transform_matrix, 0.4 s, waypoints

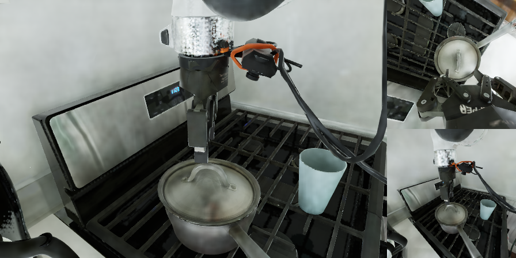R 542 64 260, 0 1 -100, -39 92 1, 74. Camera 334 387 502, 52 -72 -47, -82 -57 -4
matrix: -0.921 -0.390 -0.005 0.542 -0.390 0.921 0.005 0.064 0.002 0.007 -1.000 0.260; gripper: 0.074

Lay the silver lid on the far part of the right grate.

matrix: -0.940 -0.341 -0.001 0.539 -0.341 0.940 0.004 0.057 0.000 0.004 -1.000 0.211; gripper: 0.035
